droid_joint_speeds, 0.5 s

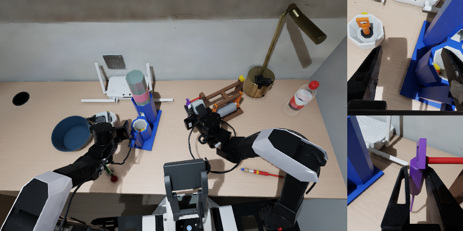R joints 45 104 -44 -53 -25 -2, 388 -55 176, 91 35 -24, 36 -93 2, 16. L joints -22 87 -38 -23 19 -16, 364 220 152, 84 -7 -54, 0 -99 13, 60. Camera 1 15 851, 47 -1 -88, -12 -99 -5

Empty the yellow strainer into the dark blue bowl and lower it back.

[0.12, 0.00, -0.35, 0.51, 0.19, -0.01, 1.00, -0.37, -0.19, 0.51, -0.75, 0.08, 0.52, 0.41]
